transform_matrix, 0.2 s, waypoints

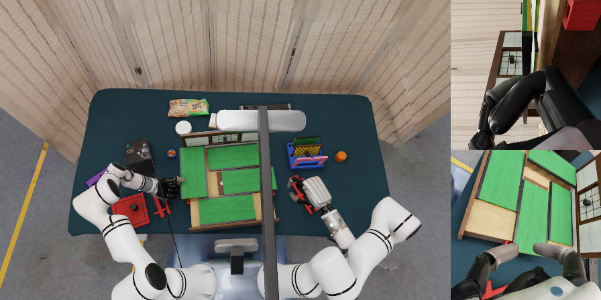R 295 -211 213, 28 65 -70, 85 18 50, 18, tips 14 96 115, 4 117 149, -8 77 94, -25 82 77, -43 75 77. L 380 187 91, 53 -85 0, 0 0 -100, 7, tips 15 98 109, 43 107 138, 34 76 79, 51 74 70, 61 80 51. Camera 15 45 1238, 40 -2 -92, -3 -100 1
right matrix: -0.454 0.846 0.279 0.295 0.735 0.179 0.654 -0.211 0.504 0.502 -0.703 0.213; gripper: 0.018; thumb: 0.014 0.096 0.115; index: 0.004 0.117 0.149; middle: -0.008 0.077 0.094; ring: -0.025 0.082 0.077; little: -0.043 0.075 0.077
left matrix: -0.846 0.002 0.533 0.380 -0.533 0.000 -0.846 0.187 -0.002 -1.000 0.001 0.091; gripper: 0.007; thumb: 0.015 0.098 0.109; index: 0.043 0.107 0.138; middle: 0.034 0.076 0.079; ring: 0.051 0.074 0.070; little: 0.061 0.080 0.051

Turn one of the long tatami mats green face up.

right matrix: -0.452 0.847 0.280 0.295 0.738 0.178 0.651 -0.213 0.501 0.501 -0.706 0.213; gripper: 0.025; index: 0.004 0.116 0.149
left matrix: -0.844 0.001 0.536 0.380 -0.536 0.000 -0.844 0.187 0.000 -1.000 0.001 0.087; gripper: 0.000; thumb: 0.016 0.097 0.109; index: 0.043 0.107 0.137
